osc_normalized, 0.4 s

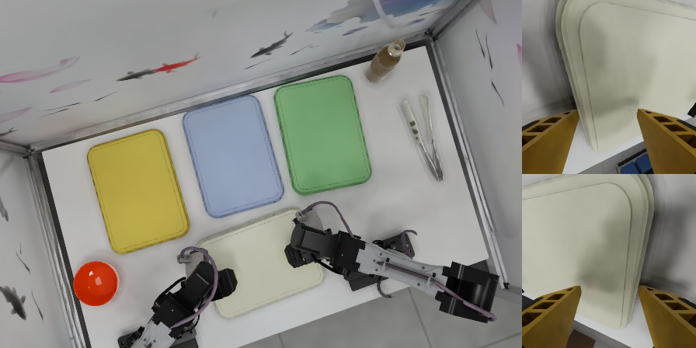R 87 -139 29, 1 32 -95, 0 -95 -32, 74. L 86 112 34, 0 -35 -94, 0 -94 35, 74. Camera 230 -65 1212, 7 -3 -100, -34 -94 0

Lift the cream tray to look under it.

[0.000, -0.019, -0.031, -0.017, 0.005, -0.004, -0.56, 0.000, 0.013, -0.031, 0.018, 0.000, 0.002, -0.55]
